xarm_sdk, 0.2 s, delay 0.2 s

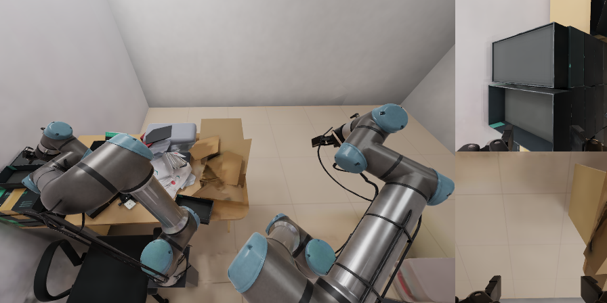R 380 -362 429, 48 2 -88, -2 100 1, 87. L 369 909 295, -5 73 -69, 5 -69 -73, 66. Camera -120 53 987, 64 -1 -77, -1 -100 1
right.set_servo_cartesian([380.3, -362.1, 428.6, 179.4, 28.9, -179.3])
right.set_gripper_position(849)
left.set_servo_cartesian([368.9, 908.9, 295.1, -133.4, 0.0, 3.8])
left.set_gripper_position(642)

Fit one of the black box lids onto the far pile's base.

left.set_servo_cartesian([364.3, 915.6, 259.7, -132.8, 0.2, 3.8])
left.set_gripper_position(644)
